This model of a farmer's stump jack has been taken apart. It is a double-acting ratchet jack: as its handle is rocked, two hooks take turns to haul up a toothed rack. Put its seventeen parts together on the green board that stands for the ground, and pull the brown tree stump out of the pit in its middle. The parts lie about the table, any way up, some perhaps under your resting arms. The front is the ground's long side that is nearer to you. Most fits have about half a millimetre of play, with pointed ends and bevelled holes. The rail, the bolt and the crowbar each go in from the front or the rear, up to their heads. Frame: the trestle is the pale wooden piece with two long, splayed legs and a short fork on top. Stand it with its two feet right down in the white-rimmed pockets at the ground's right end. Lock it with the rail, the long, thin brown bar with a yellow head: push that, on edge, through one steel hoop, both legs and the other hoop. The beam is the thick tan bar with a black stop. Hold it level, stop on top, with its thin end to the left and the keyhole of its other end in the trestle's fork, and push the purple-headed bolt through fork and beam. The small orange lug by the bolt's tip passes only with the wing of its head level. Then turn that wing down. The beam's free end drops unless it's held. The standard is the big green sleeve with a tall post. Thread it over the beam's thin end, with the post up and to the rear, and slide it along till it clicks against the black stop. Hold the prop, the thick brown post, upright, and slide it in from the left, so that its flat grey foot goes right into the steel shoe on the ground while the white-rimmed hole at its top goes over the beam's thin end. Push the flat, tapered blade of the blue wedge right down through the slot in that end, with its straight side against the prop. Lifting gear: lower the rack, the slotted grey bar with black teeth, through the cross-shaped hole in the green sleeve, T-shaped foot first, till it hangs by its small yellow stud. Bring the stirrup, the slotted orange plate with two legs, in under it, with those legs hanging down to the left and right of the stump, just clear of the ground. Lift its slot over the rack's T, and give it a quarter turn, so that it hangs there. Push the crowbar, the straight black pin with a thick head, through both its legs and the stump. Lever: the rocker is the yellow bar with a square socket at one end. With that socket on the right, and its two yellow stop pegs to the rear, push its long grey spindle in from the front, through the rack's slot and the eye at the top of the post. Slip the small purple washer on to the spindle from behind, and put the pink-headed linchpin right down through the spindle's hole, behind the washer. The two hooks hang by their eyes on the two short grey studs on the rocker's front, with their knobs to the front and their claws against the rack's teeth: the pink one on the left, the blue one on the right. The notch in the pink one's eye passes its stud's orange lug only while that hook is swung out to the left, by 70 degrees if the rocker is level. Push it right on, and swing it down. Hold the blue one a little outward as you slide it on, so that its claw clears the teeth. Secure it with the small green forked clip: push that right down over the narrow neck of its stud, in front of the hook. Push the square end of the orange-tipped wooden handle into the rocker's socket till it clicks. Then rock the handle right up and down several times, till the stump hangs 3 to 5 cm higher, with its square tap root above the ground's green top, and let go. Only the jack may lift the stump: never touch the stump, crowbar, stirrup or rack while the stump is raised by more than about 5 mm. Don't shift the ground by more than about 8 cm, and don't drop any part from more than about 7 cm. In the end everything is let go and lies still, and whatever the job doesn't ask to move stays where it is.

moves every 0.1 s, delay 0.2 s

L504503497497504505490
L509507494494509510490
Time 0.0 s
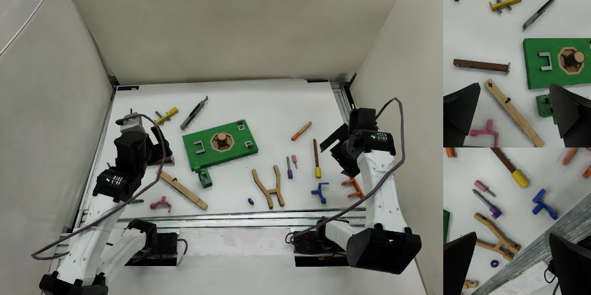C558 R592689357520588543562523425088 L438675364495548588596477518087

L516509492492514514493
L520508493492518517500
L521504494493519518500
L520499494494519518500
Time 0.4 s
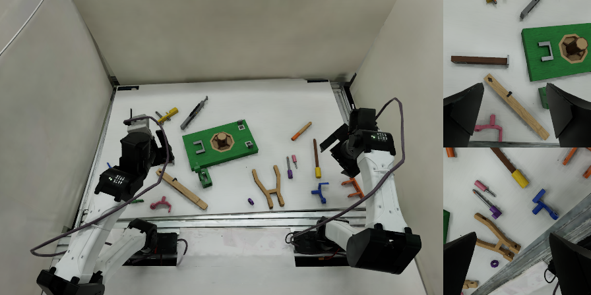C558 R592689357520588543562523425088 L443679361501554584599487507078

L520497494495519518500
L519497494496519518500
L519498494496520519500
L519498494496520518500
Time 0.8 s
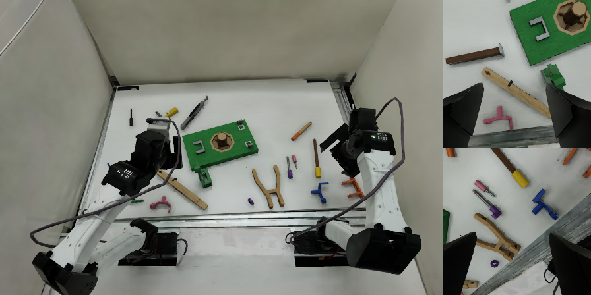C558 R592689357520588543562523425088 L451682359510562578599502486078

L519498495497521518500
L519498495497521517500
L520499495498522517500
L521499494498522517500
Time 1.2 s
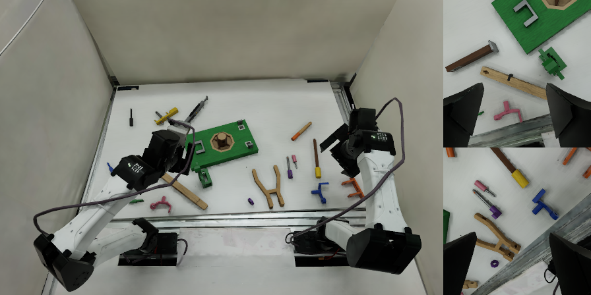C558 R592689357520588543562523425088 L458684357515569570592516465078

L522498494498523516500
L523497494498523515500
L523498495498524514500
L524499493497524514500
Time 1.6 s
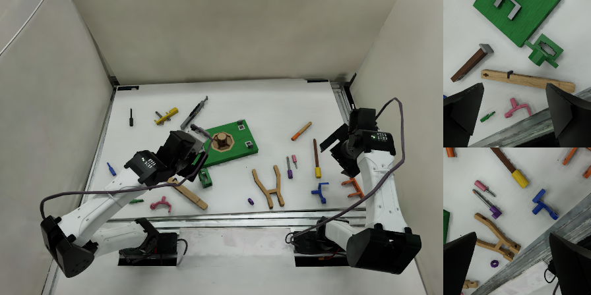C558 R592689357520588543562523425088 L465686355518576563579527445078

L525500493497525514500
L526500492497525514500
L525501492498526513500
L525501492498526513500
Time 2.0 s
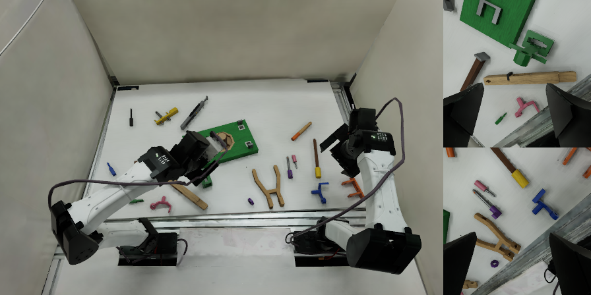C558 R592689357520588543562523425088 L473689354521581555559534427078

L525501492498526512500
L527500493497527512500
L527501493497527512500
L527502492497527512500
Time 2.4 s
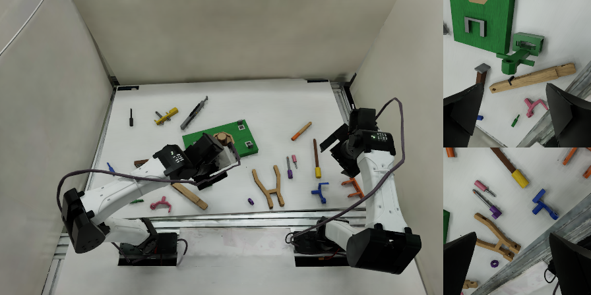C558 R592689357520588543562523425088 L480691351522586547535537414078

L527503491497527511500
L526503490497528511500
L527503490497528511500
L527503490497528511500
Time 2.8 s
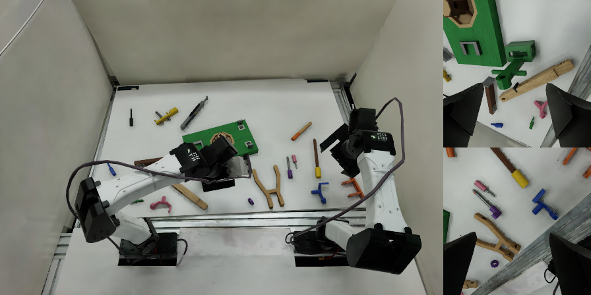C558 R592689357520588543562523425088 L488694349522590537509536407078

L528504490497528511500
L527506490496528510500
L527506490496529510500
L528506489496529510500
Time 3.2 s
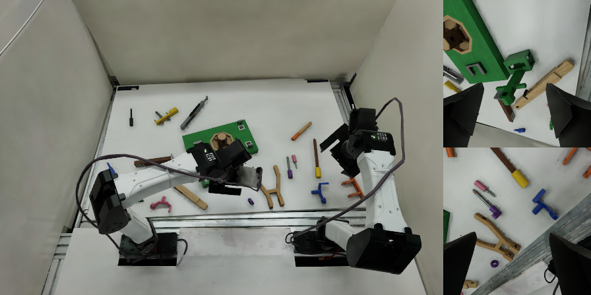C558 R592689357520588543562523425088 L497696347521593529481533407078

L529506488496529510500
L529507488496529510500
L528509488495529510500
L527509488495530510500
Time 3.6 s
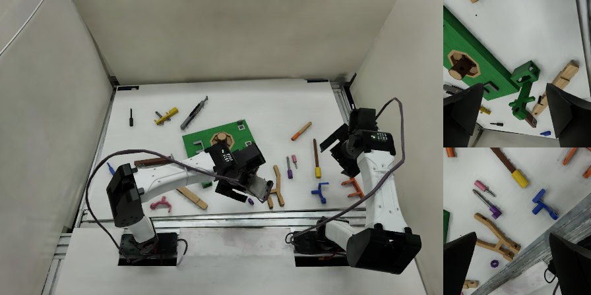C558 R592689357520588543562523425088 L506700345518596521455527415078

L528510487495530510500
L528511486495530510500
L529512486494530510500
L529513486493530510500
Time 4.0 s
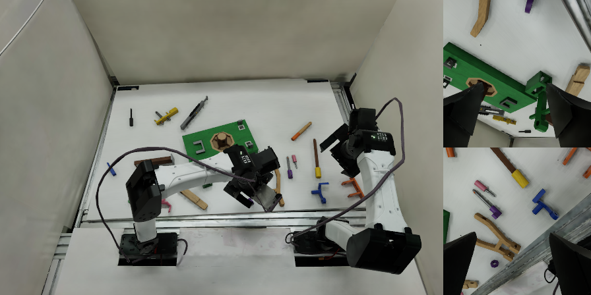C558 R592689357520588543562523425088 L516704343514598513433519429078

L529515486493530510500
L528516485493530511500
L528518483492530511500
L529520483492529512500
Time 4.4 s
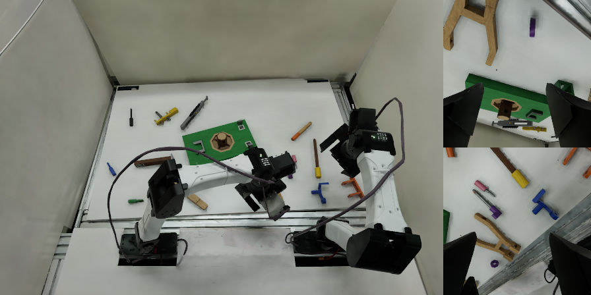C558 R592689357520588543562523425088 L527710341508599506415510448078

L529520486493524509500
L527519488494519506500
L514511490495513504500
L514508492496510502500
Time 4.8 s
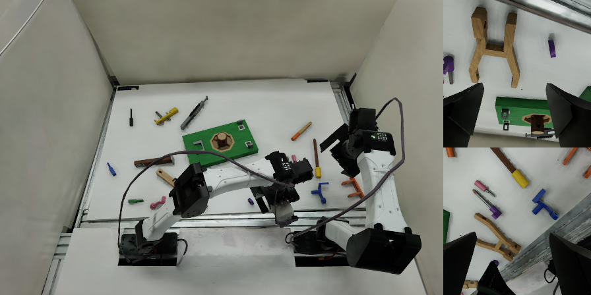C558 R592689357520588543562523425088 L540717338503600501405503468078

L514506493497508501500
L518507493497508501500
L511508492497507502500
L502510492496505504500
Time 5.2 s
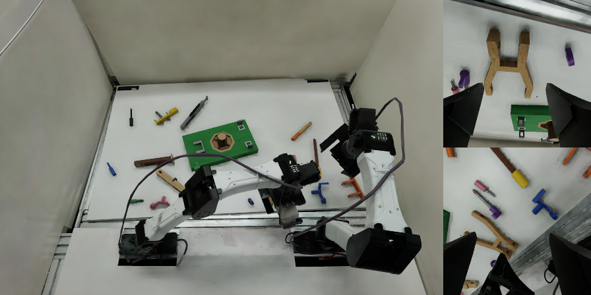C558 R592689357520588543562523425088 L546719339505600501403505475078

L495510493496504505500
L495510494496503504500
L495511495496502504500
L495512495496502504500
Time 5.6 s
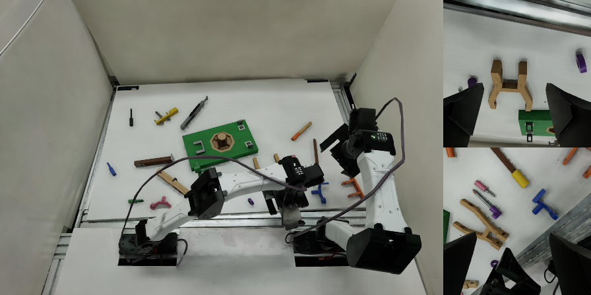C558 R592689357520588543562523425088 L548722338503600500403503478078

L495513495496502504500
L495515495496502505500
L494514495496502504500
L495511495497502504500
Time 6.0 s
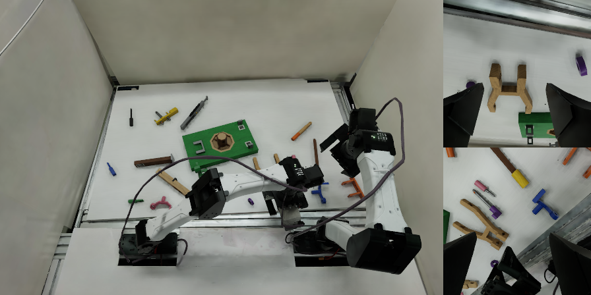C558 R592689357520588543562523425088 L547724338502600500402501478078

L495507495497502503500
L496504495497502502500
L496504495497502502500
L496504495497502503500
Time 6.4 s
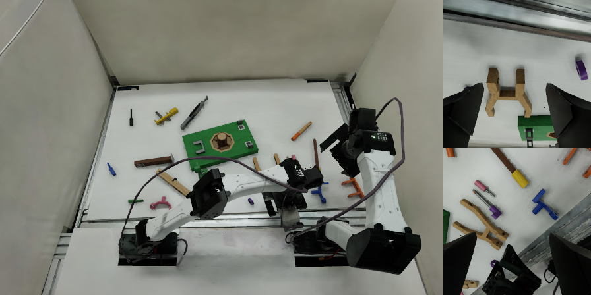C558 R592689357520588543562523425088 L547726338500600499402500479078

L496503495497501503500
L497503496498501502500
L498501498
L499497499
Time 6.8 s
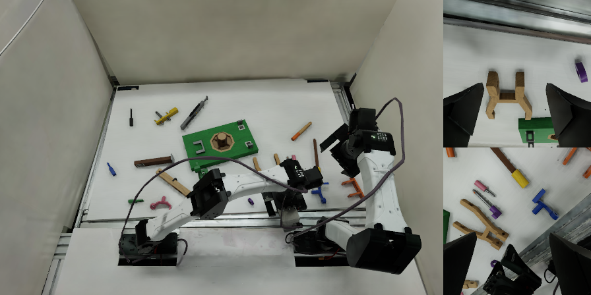C558 R592689357520588543562523425088 L547728337499600497402498480078

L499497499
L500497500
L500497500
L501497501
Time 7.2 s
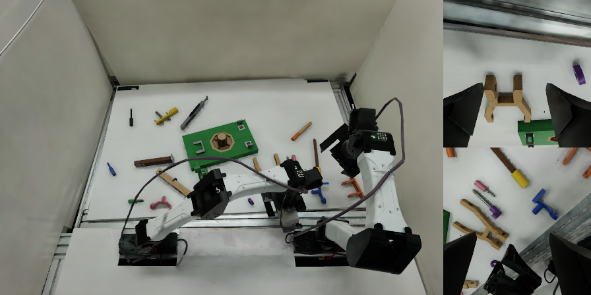C558 R592689357520588543562523425088 L546728337498600497402497480078

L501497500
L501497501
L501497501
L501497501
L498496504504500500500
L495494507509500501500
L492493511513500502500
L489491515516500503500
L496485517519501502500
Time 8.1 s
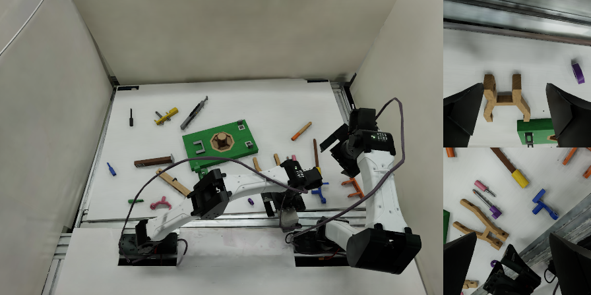C558 R592689357520588543562523425088 L545729338496600499402496480078

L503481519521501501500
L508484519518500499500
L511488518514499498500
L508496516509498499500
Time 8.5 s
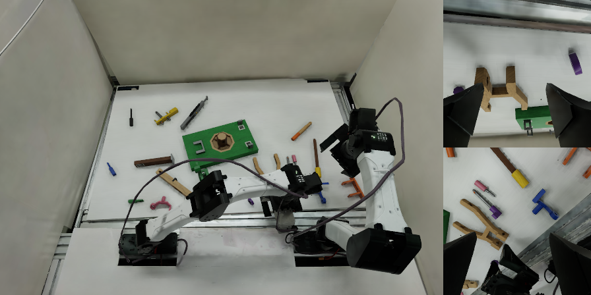C558 R592689357520588543562523425088 L544726340493599513402496483078

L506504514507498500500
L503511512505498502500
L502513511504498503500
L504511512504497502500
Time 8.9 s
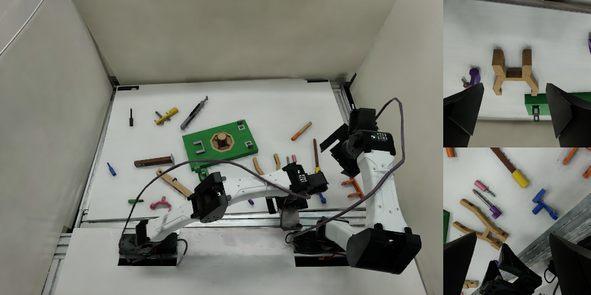C558 R592689357520588543562523425088 L548723342497598519401501484078

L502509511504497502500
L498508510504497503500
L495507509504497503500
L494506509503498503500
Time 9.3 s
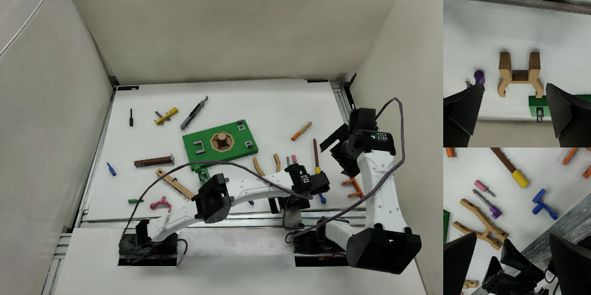C558 R592689357520588543562523425088 L551725343498598520401501484078

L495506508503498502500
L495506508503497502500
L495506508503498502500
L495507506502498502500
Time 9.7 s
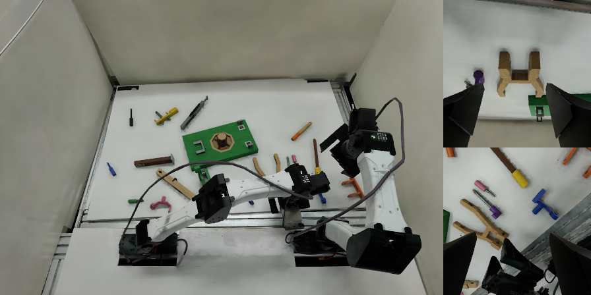C558 R592689357520588543562523425088 L550725344498598521401501484078

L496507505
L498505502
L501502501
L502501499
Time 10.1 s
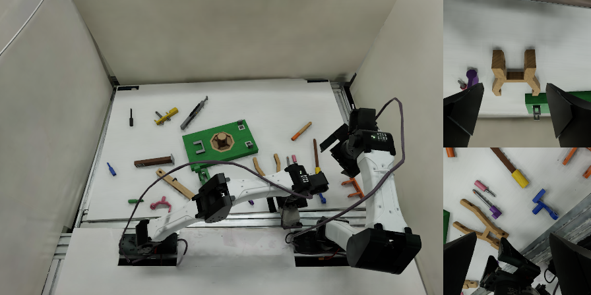C558 R592689357520588543562523425088 L549726346495597522402499482078

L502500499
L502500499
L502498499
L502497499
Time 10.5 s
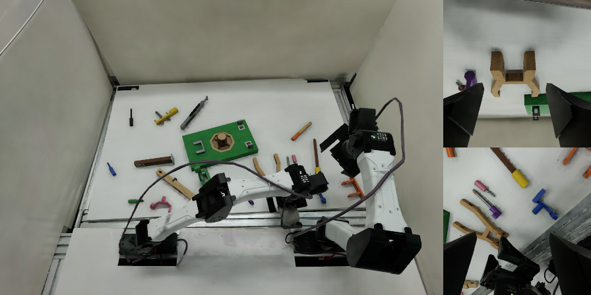C558 R592689357520588543562523425088 L548727346494597522402498482078

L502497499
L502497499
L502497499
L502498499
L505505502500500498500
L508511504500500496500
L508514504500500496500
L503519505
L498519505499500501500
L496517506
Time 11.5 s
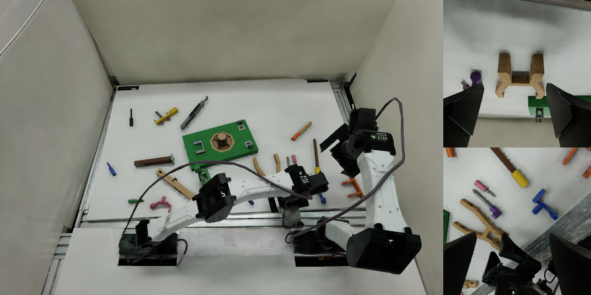C558 R592689357520588543562523425088 L551729346498597523402502482078

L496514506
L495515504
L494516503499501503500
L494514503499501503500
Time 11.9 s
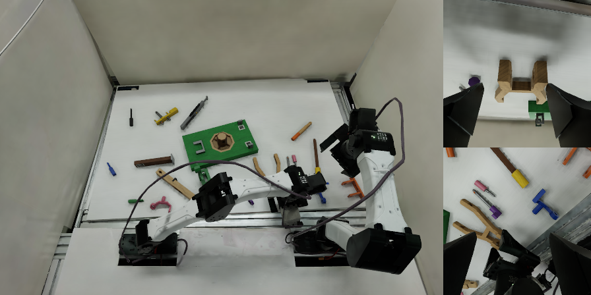C558 R592689357520588543562523425088 L550732348498597523402502480078

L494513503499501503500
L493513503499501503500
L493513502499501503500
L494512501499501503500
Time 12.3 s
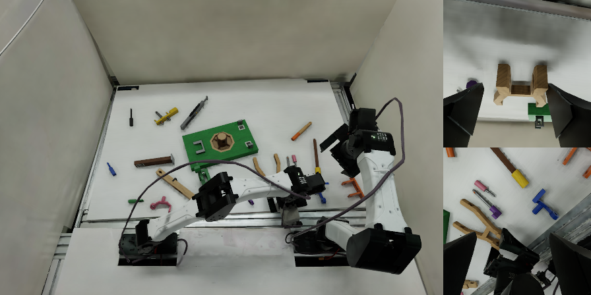C558 R592689357520588543562523425088 L550733348498597523402503480078

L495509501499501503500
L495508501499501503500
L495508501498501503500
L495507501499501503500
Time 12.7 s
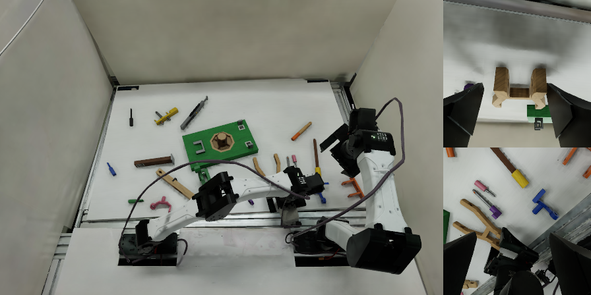C558 R592689357520588543562523425088 L550734348497597523402502480078

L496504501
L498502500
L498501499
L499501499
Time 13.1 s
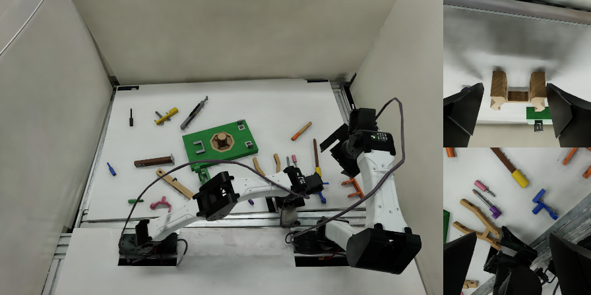C558 R592689357520588543562523425088 L549736349496597523402501480078

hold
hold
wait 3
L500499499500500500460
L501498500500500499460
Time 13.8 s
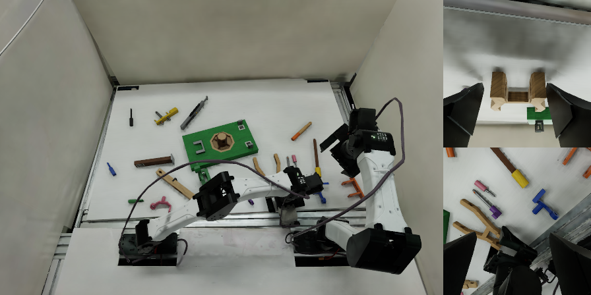C558 R592689357520588543562523425088 L549736349496597523402500481078

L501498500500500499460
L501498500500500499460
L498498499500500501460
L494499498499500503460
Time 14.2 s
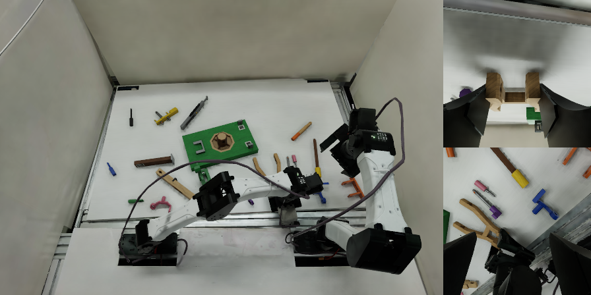C558 R592689357520588543562523425088 L549736349495597523402500481056

L496489497499499501490
L498479496498498500490
L500466501497494495490
L505453507497489488490
L503453514496484484490
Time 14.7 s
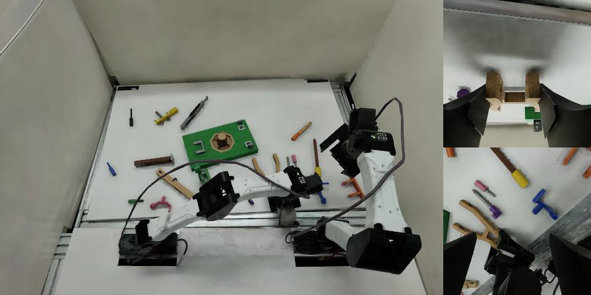C558 R592689357520588543562523425088 L548734348494598521402498481056

L499451518496480482490
L499446520496479479490
L500442519496478477490
L501445517496479477490
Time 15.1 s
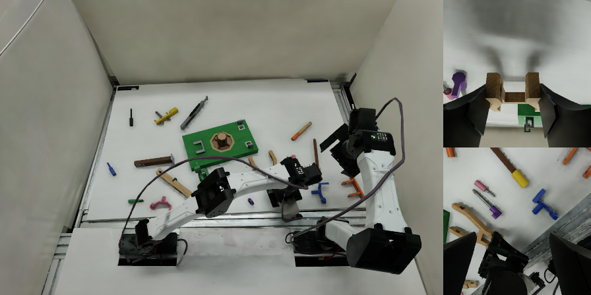C558 R592689357520588543562523425088 L546729353499599516406504467056

L503449517495479476490
L503453518495479476490
L502453519494478476490
L504450520494478474490
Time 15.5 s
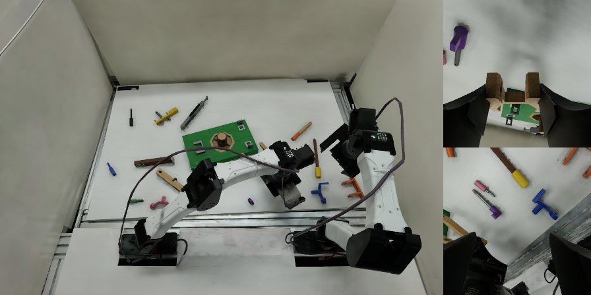C558 R592689357520588543562523425088 L543719358510599512415514449056

L505446521494477473490
L504445521494478472490
L503444521493477472490
L502444522493478472490
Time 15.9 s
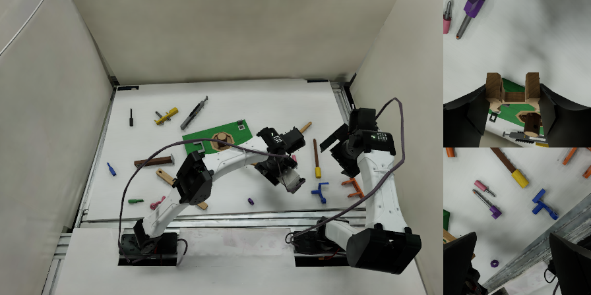C558 R592689357520588543562523425088 L541711365523597509430523432056

L504443523493478471490
L505442523493479470490
L505441523493480470490
L505439524493481469490
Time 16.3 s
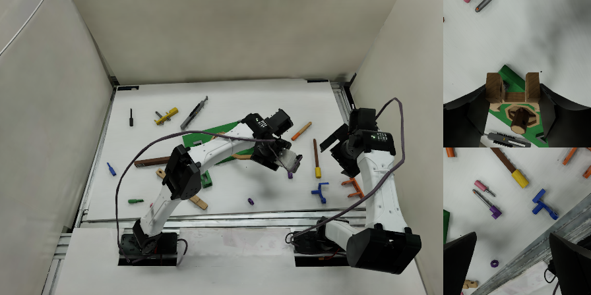C558 R592689357520588543562523425088 L537703373538592509452528417056

L505438525494481468490
L504438525494482468490
L504436526494482467490
L505434527495484466490
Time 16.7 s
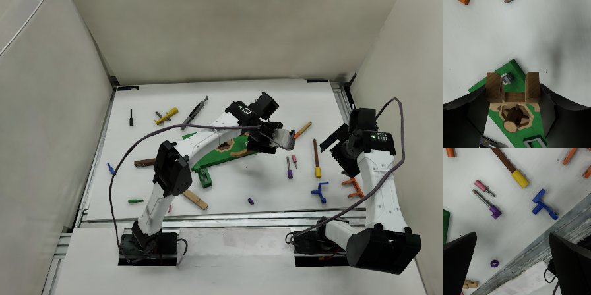C558 R592689357520588543562523425088 L533695381553584510475527407056

L505434528495485465490
L504434529495486464490
L504433530496487464490
L503433531497489463490
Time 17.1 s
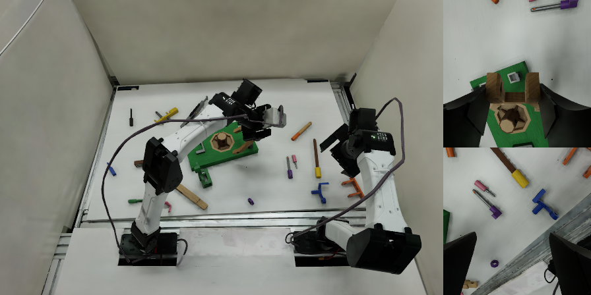C558 R592689357520588543562523425088 L530688390567573515498522402056

L503432532499490462490
L501437534500492462490
L499440535502493462490
L497455531503495466490
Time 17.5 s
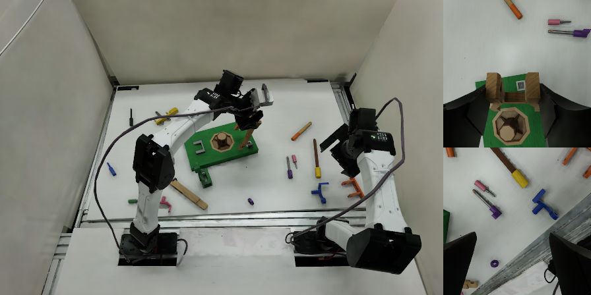C558 R592689357520588543562523425088 L526683400580557521518511402056

L496469526503496471490
L498473518504498476490
L502474513506500480490
L504475511508501483490
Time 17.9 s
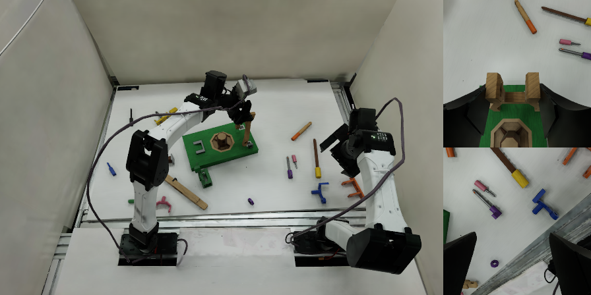C558 R592689357520588543562523425088 L521688409586543526530498405056

L506473508509502486490
L505478506508502488490
L506481506508502489490
L506484505508502490490
